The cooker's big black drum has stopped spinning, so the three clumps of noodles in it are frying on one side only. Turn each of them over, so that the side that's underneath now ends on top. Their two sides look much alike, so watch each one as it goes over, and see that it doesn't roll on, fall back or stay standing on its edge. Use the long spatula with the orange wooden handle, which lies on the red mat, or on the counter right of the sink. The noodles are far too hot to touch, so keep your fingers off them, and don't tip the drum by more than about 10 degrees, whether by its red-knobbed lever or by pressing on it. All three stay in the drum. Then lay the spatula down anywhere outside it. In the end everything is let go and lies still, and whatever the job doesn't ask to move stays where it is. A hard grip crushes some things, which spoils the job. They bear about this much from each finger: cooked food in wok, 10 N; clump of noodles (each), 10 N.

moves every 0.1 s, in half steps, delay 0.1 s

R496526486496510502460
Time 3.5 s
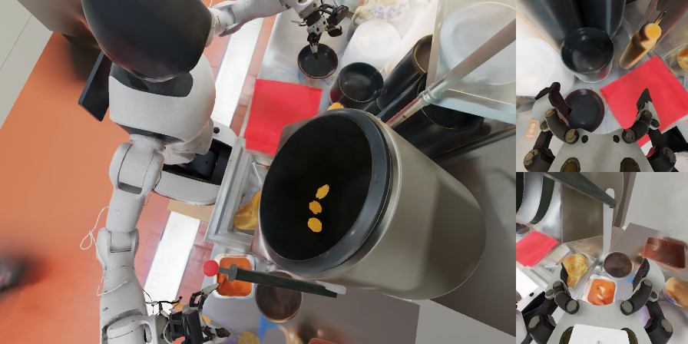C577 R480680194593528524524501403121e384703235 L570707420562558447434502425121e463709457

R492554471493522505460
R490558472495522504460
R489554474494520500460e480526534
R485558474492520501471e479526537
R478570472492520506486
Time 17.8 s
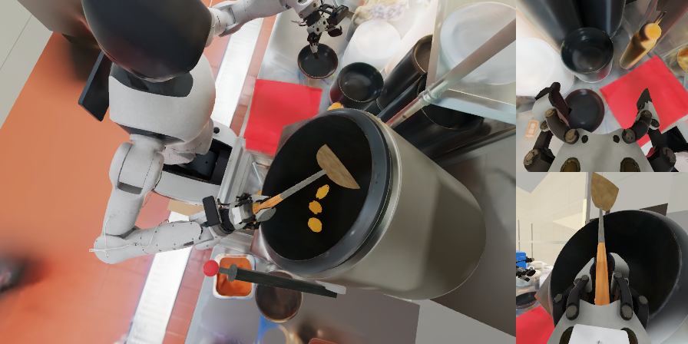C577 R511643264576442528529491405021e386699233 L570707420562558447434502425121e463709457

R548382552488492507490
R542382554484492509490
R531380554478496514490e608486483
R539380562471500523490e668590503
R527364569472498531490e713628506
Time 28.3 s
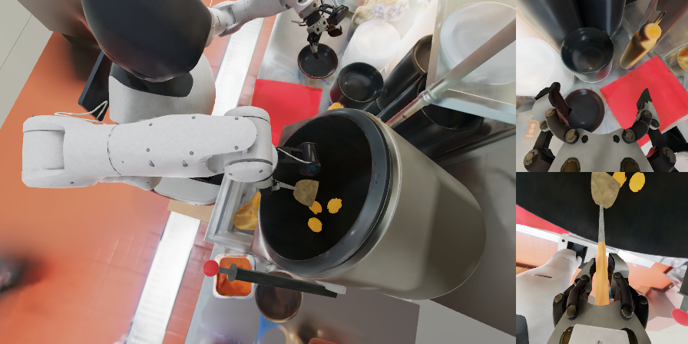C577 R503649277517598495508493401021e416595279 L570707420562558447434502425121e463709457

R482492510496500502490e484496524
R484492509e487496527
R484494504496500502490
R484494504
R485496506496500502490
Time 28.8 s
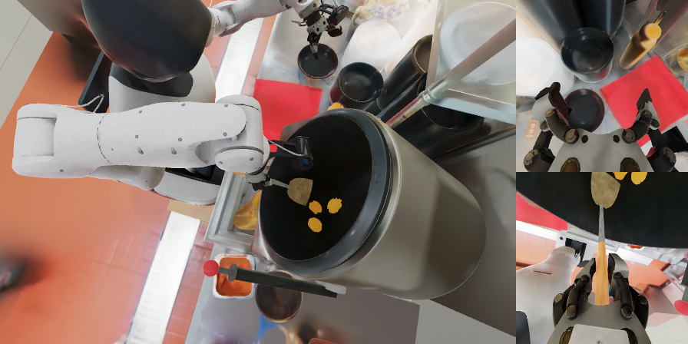C577 R499648278516598492509491401021e413594283 L570707420562558447434502425121e463709457

R490496506
R495498504
hold
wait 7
R509516507502504506490
R516530513502508510490
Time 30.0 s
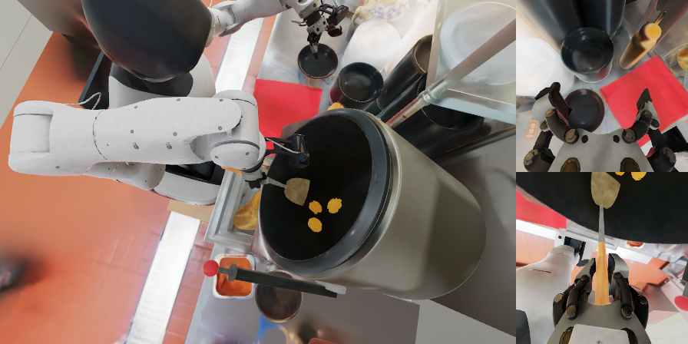C577 R498648279515598491508490401021e412594284 L570707420562558447434502425121e463709457

R513526510501506508490
R515518500
R519516494
R518516492499498503490
R513512490e515500511
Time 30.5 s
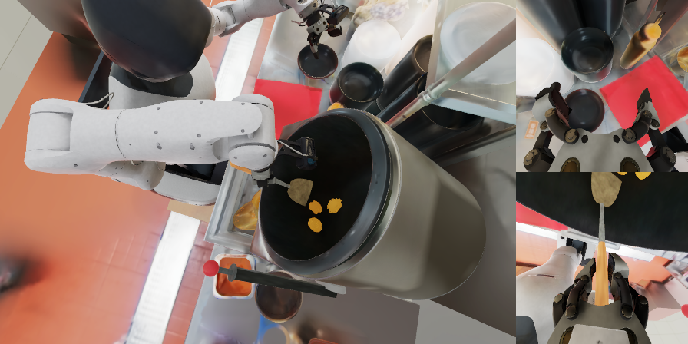C577 R502652280511599491506491401021e418595285 L570707420562558447434502425121e463709457

R511512491e514500512
R511510491
R512510493500498500490
R512510493
R510508492
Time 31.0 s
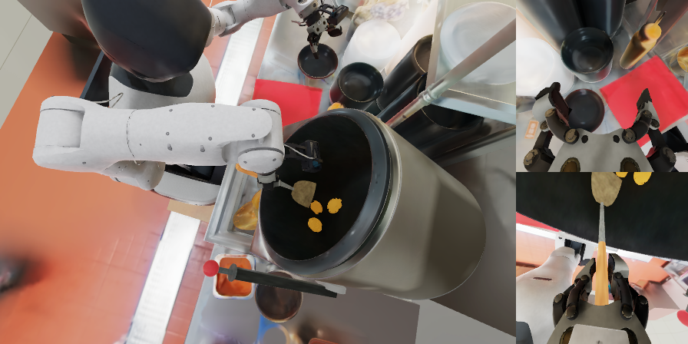C577 R505654279511599491507490401021e421595286 L570707420562558447434502425121e463709457

R506504493
R503502497
hold
hold
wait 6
R519500494499500503490
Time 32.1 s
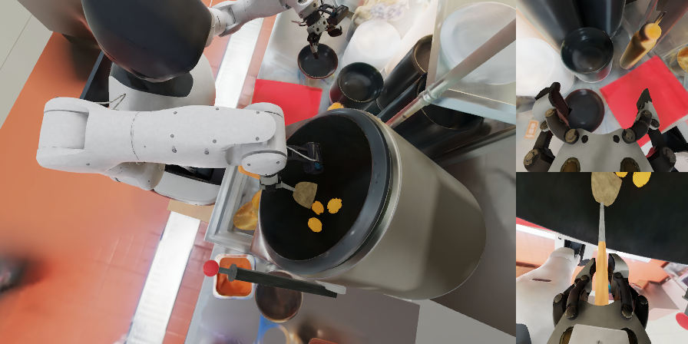C577 R506655278511599491507490401021e423595285 L570707420562558447434502425121e463709457

R541498489500500506490
R542498487499498503490
R532500484497496499490
R523506482496492495490
R518512480494490492490
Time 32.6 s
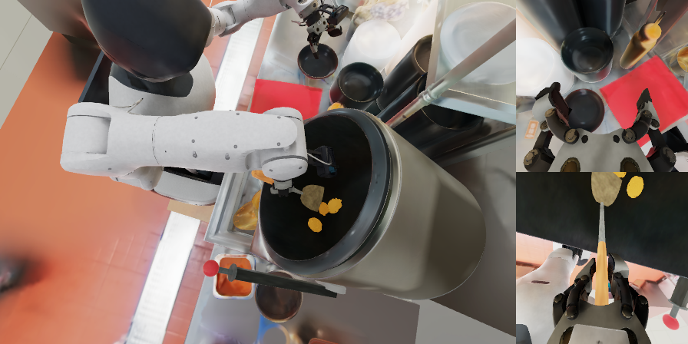C577 R513655275510599490510489401021e430597284 L570707420562558447434502425121e463709457

R514520481494492492490
R514524486496494491490
R512522488496496491490e490496513
R510518492496494491490e489496515
R478488505489496500490
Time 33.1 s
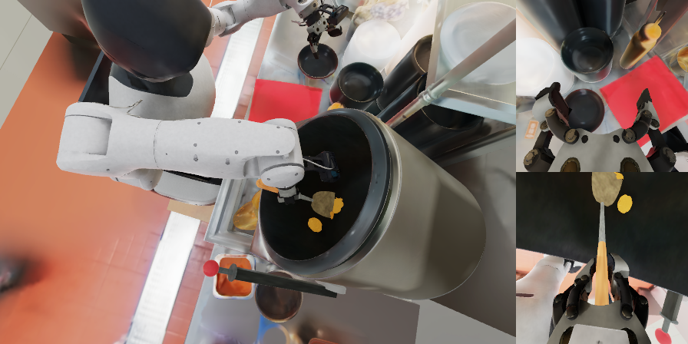C577 R518660270520597486515483403021e429596285 L570707420562558447434502425121e463709457

R451462518485500511490
R444446528481500512490
R450444530482498510490
R462460523488498507490
R474478515493500503490
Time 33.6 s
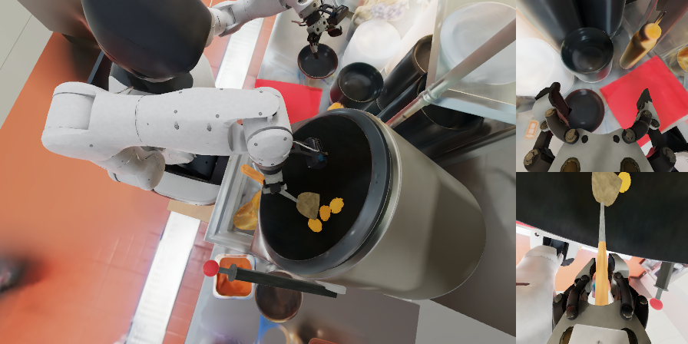C577 R506651274511596474518472406021e423595292 L570707420562558447434502425121e463709457

R479488513494500502490
R481492512494498502490
R484494509
R486494508497500503490
R486494508495500504490e494502526
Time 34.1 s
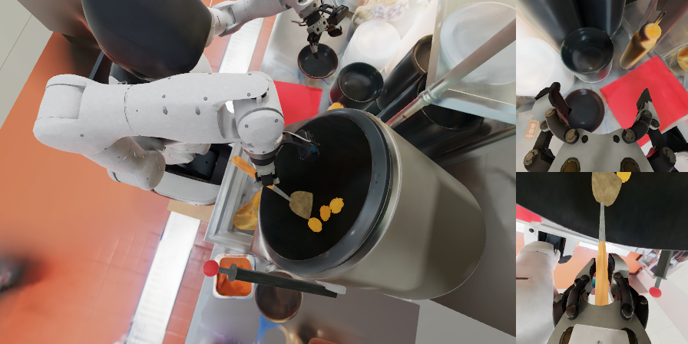C577 R502648276509595470519469407021e420595296 L570707420562558447434502425121e463709457

R487494505
R489494500e493504535
R494496500
hold
hold
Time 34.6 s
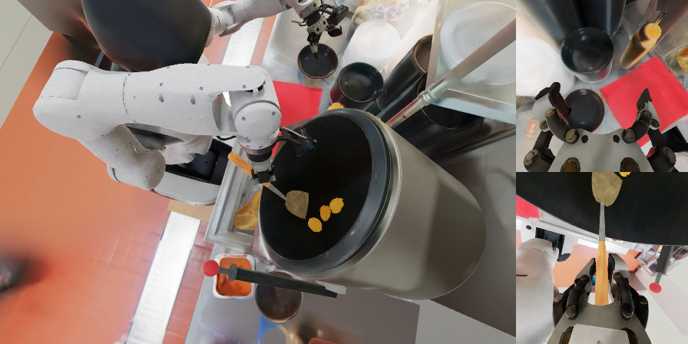C577 R500647277507594468520467408021e420596302 L570707420562558447434502425121e463709457

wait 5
R526508489501506497490
R554516479503512492490
R555518481503512492490
R555516481503512492490e546504465
R564518477505514491490e551506457
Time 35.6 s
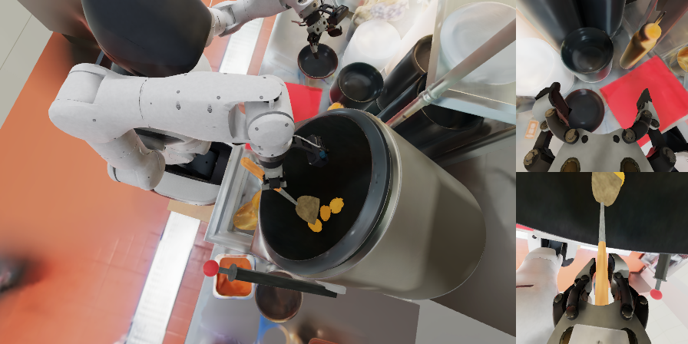C577 R508649274510594468510467406021e426597301 L570707420562558447434502425121e463709457

R557518485506508493490
R556518483506510493490
R558516478505512491490
R552518480503510492490
R530510489503506497490
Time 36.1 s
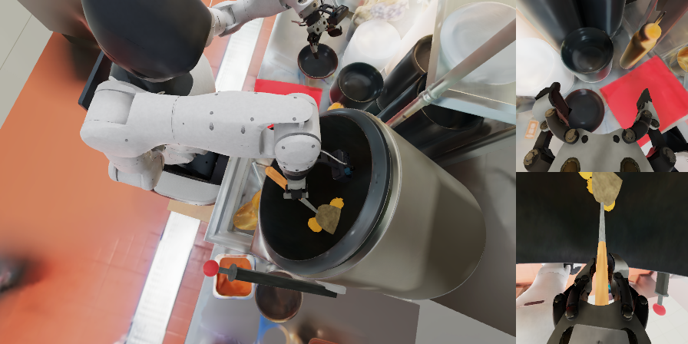C577 R522653269514595471498471404021e438599295 L570707420562558447434502425121e463709457

R525508492503506497490e522508476
R528508490502506495490e522508476
R530510494505504496490
R524508494
R519506494501504497490
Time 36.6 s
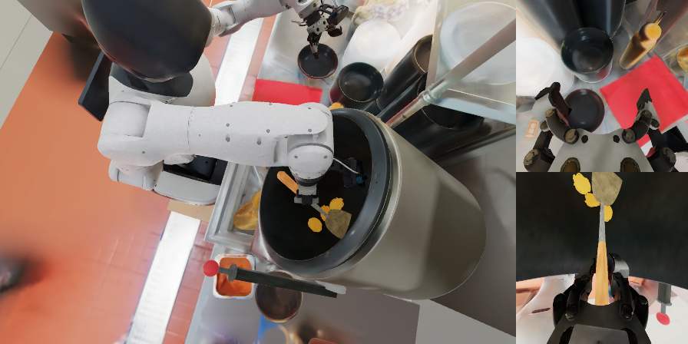C577 R529655267515595472493472404021e443601291 L570707420562558447434502425121e463709457

R517506493
R517504493501502497490
R515504494501502497490
R515504494501504497490
R511504495
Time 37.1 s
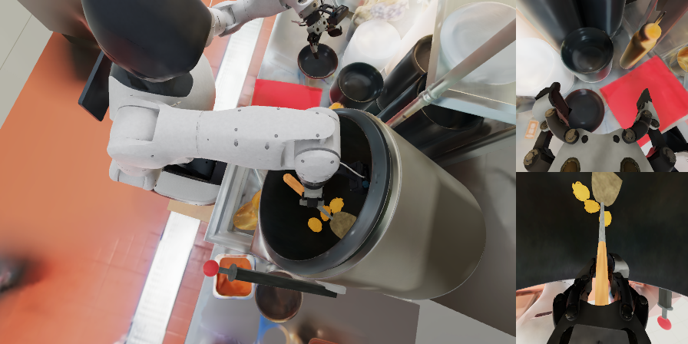C577 R532656266516595472490473404021e446602290 L570707420562558447434502425121e463709457

R506502498
hold
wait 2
R477500518505498502490
R453498537509496505490
R449494539508494503490
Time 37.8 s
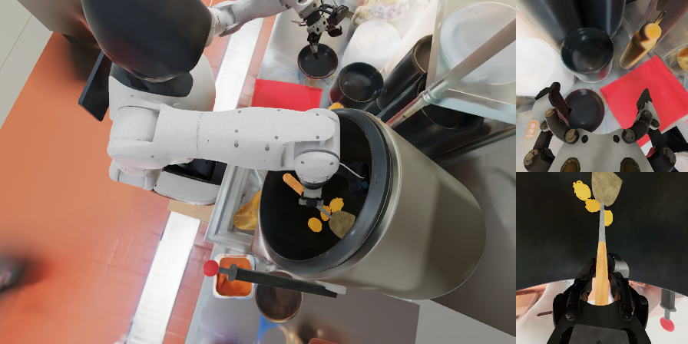C577 R530656268515595474490475404021e445602290 L570707420562558447434502425121e463709457

R449494539506494504490
R444496543509494505490
R450494541508494503490
R449494539506494504490
R444494543507492506490e451486492
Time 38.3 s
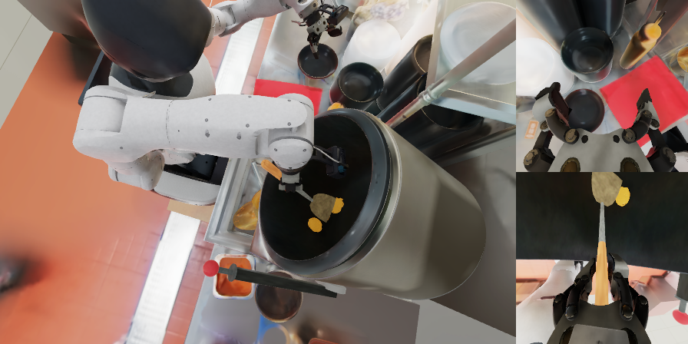C577 R517655277512597481495481402021e434597292 L570707420562558447434502425121e463709457

R449496539509492505490e457488490
R482512514505494507490
R507528495502498510490
R512528493502498510490
R515518489
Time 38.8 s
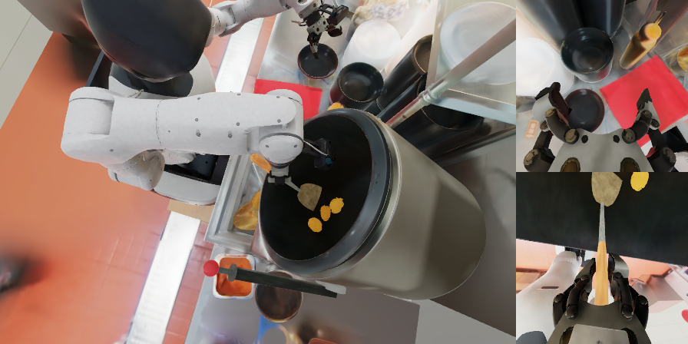C577 R512657282507599485500485401021e431596290 L570707420562558447434502425121e463709457

R515516489499496503490
R515514489
R514510492
R512508493
R512506493498498501490
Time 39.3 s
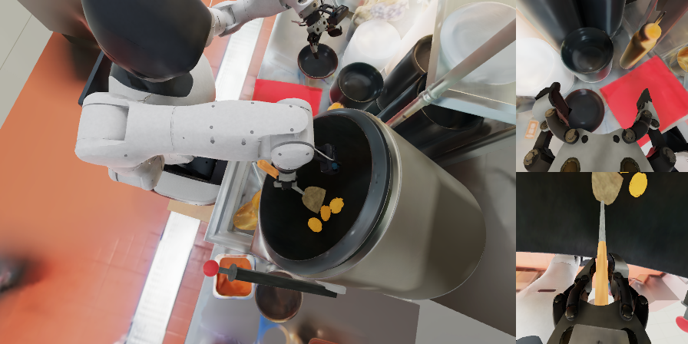C577 R515660279506599485502485401021e435598289 L570707420562558447434502425121e463709457

R514506492
R514506492
R510506494498498501490
R505504496
hold
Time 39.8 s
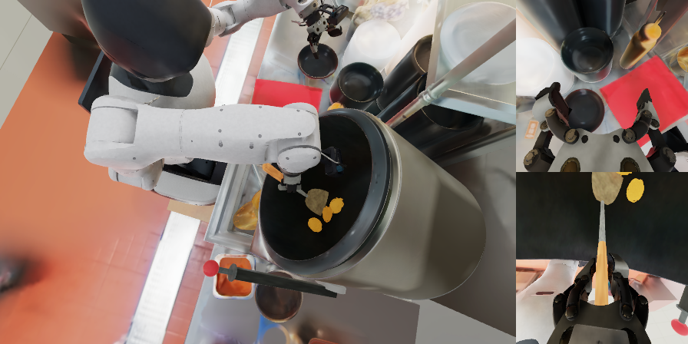C577 R518661278506599485503484401021e439599288 L570707420562558447434502425121e463709457

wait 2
R512496486497494503490
R524492475493488505490
R522494474493488503490
R513496479494488500490
R510498483494490496490
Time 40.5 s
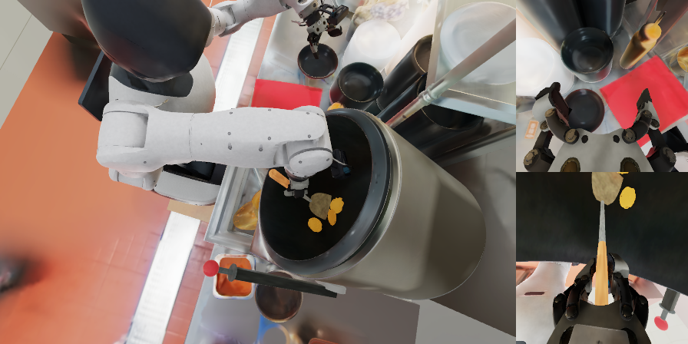C577 R521660273505598481511480403021e442600287 L570707420562558447434502425121e463709457

R513502484493492494490
R507506486493494494490
R506508489494494492490
R507506491494494492490
R505502491493496494490e489496515
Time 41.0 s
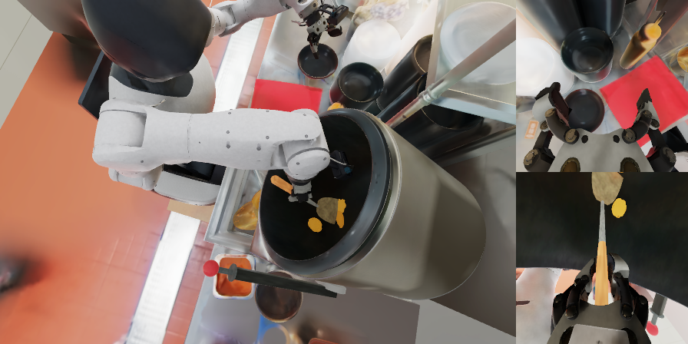C577 R525662270512596476517474405021e440600288 L570707420562558447434502425121e463709457

R482482499495500498490e479492517
R459464506496506502490
R451454507499508503490
R452456509499508503490
R473472507
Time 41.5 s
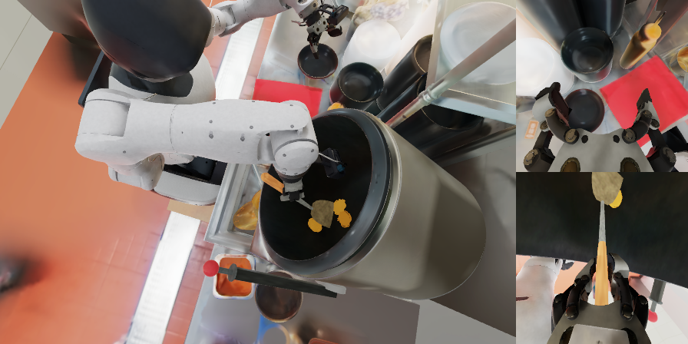C577 R517656269511595472514471405021e435598291 L570707420562558447434502425121e463709457

R492490506
R498500505
R500500504
R500498504
R500500504
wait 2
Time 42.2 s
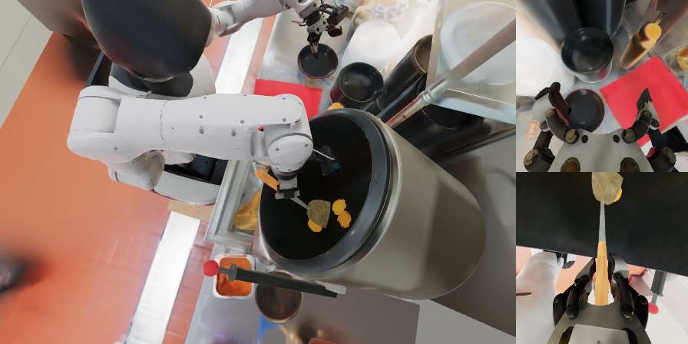C577 R515653270510595472513470405021e432597292 L570707420562558447434502425121e463709457

hold
R476484510497496503490
R449470519495492509490
R459474517496494506490
R456486514496494506490
R443492515495492509490
R449490508494496507490
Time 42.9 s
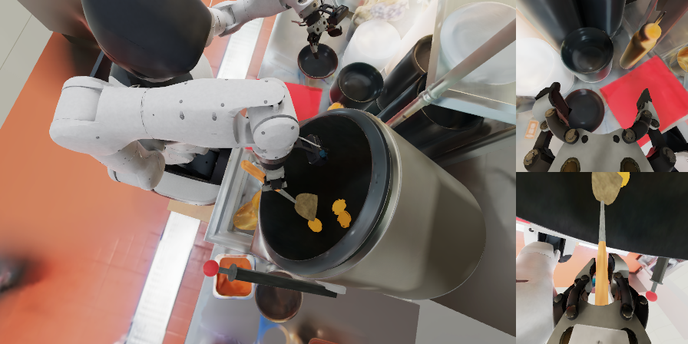C577 R505649275506595470521470407021e426596296 L570707420562558447434502425121e463709457

R481504486494500507490
R504520472497500508490e518498475
R510522476501500508490e522494454
R518516490504498505490
R519512488e523500477
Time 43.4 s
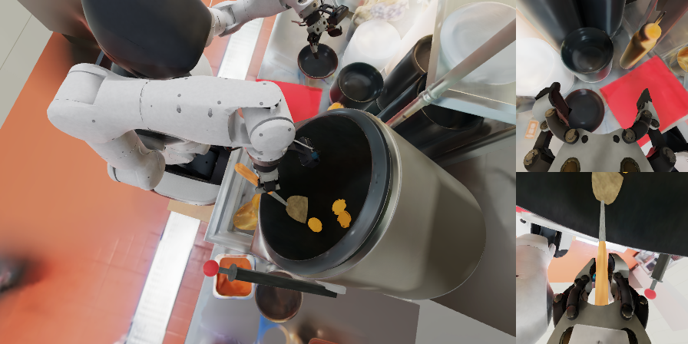C577 R502651272502595468524469408021e425596301 L570707420562558447434502425121e463709457

R517510489499498503490e520500476
R509506496
R509506496
R510508494
R512510493
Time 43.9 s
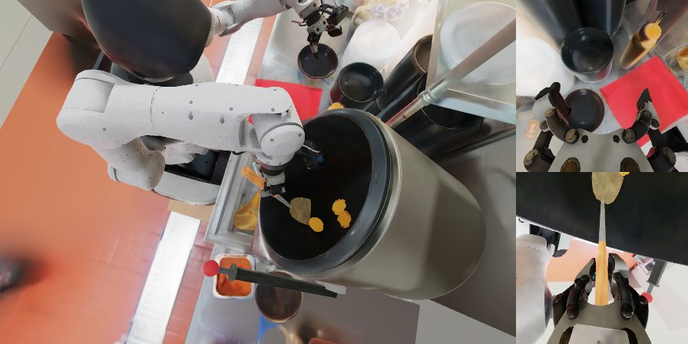C577 R505653271501595468525469408021e429597299 L570707420562558447434502425121e463709457

R511508491
R510506492
R506502493e506500484
R502500495e503500486
hold
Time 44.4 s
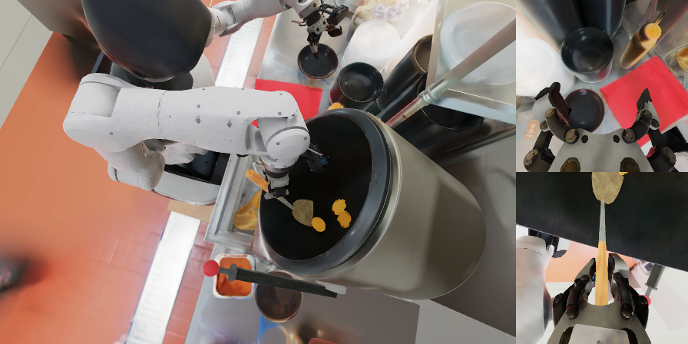C577 R507654270501595468525469409021e431597297 L570707420562558447434502425121e463709457

hold
hold
R499500507504504500490
R497500514509510501490
R506504508507506501490
R510502492e517508521
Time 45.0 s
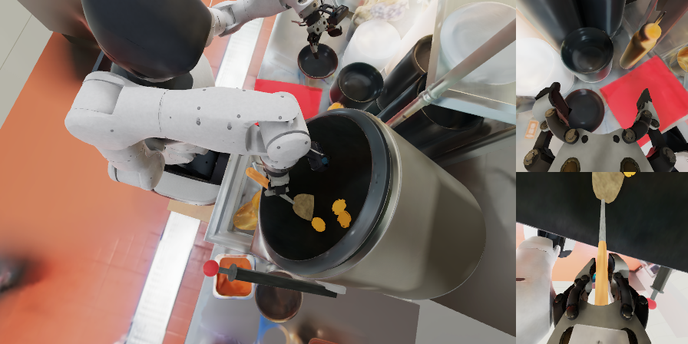C577 R508654272500596473523474406021e432597299 L570707420562558447434502425121e463709457

R511504491e516506502
R512506493
R513506495
R513506495
R509504496
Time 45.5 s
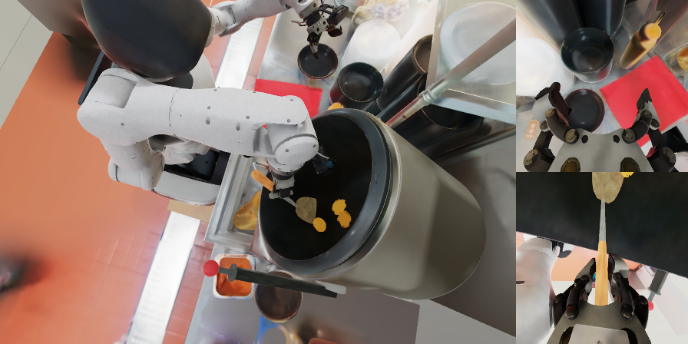C577 R511656271499596472522473406021e436599301 L570707420562558447434502425121e463709457

R504502498
Re500498489
Re500498489
hold
hold
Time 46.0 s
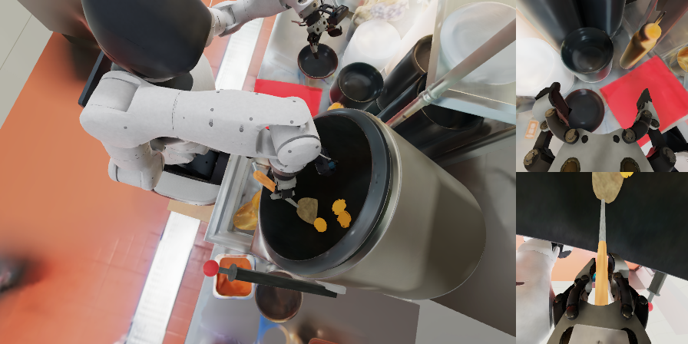C577 R511656270499596472522473406021e437599300 L570707420562558447434502425121e463709457

hold
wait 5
R505498491497494499490
R508496484495488498490
R502504480493486494490
R494510476492484490490e460486488
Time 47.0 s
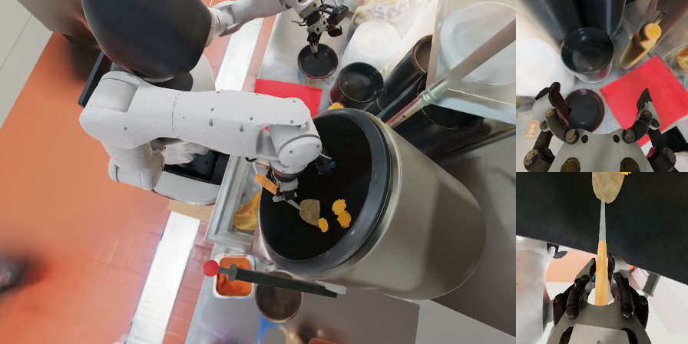C577 R513656268502595469527470409021e436599300 L570707420562558447434502425121e463709457

R495512472491482489490e456484482
R498514475495480487490
R503518477494482490490
R509520479494484492490
R509518479492484492490e483494475
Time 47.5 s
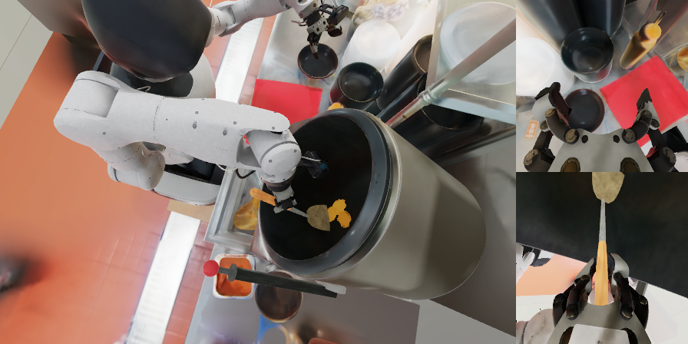C577 R514660261518592464539460417021e428596298 L570707420562558447434502425121e463709457

R505514481492484492490e479494470
R499488513507502495490
R489462537516522498490
R492462538517524495490
R489478531513520495490e491498493
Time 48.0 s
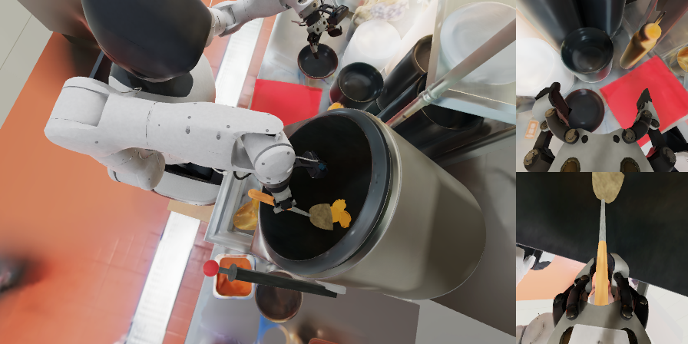C577 R514658263520592466534461414021e425595294 L570707420562558447434502425121e463709457

R488488522509518496490
R490490522510512498490
R492492516508510499490
R493492514507510497490
R495492513506508498490
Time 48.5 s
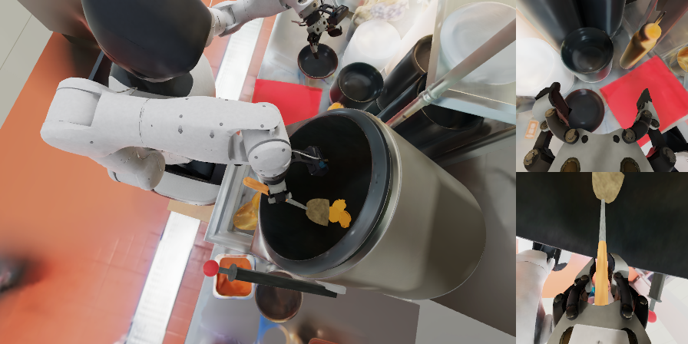C577 R511656268518594472521468408021e424595294 L570707420562558447434502425121e463709457

R493492514506508498490
R493492514506508498490
R495494509504506498490
R500498504
hold
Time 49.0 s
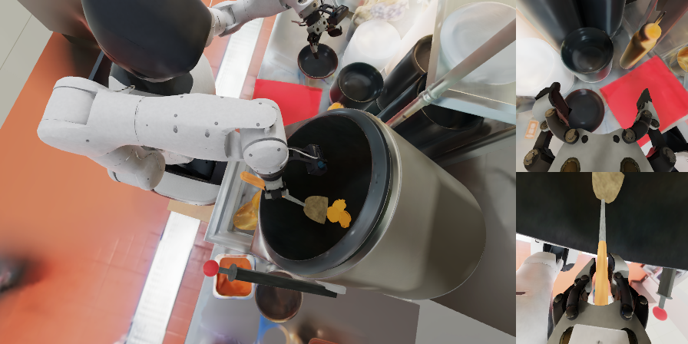C577 R509655271517595475515472405021e423595294 L570707420562558447434502425121e463709457

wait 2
R528498490494504500490
R556500479487508501490
R547506478487508501490
R545506479490508502490
R549502477488508503490e558518489
